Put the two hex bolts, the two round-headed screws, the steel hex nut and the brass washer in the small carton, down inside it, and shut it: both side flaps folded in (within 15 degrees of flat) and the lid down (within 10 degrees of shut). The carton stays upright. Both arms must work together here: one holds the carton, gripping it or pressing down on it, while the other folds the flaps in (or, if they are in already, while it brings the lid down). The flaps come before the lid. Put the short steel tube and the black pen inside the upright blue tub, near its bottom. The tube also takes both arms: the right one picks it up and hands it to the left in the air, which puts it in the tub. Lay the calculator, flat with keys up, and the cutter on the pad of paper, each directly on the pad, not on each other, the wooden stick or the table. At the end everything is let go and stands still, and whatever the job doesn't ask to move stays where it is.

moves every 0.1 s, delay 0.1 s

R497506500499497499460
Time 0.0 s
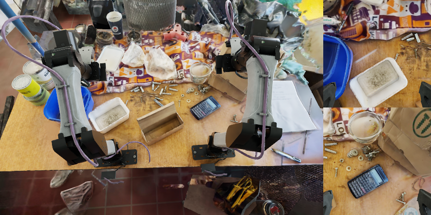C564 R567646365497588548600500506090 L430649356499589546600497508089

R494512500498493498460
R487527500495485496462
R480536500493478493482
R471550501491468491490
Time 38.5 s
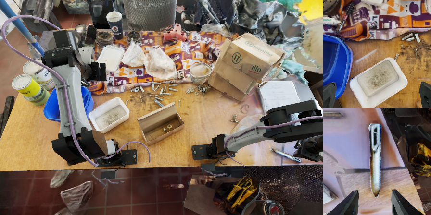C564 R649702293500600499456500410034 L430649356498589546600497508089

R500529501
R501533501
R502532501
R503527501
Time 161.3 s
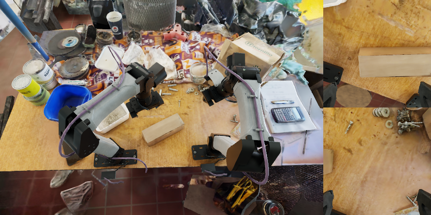C564 R557672347483594529587501548088 L483675328499600501588500548088

hold
hold
hold
hold
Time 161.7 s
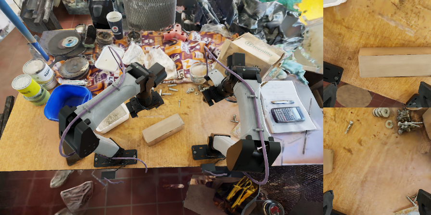C564 R557672347483594529587501548088 L483675328499600500588500548088

done
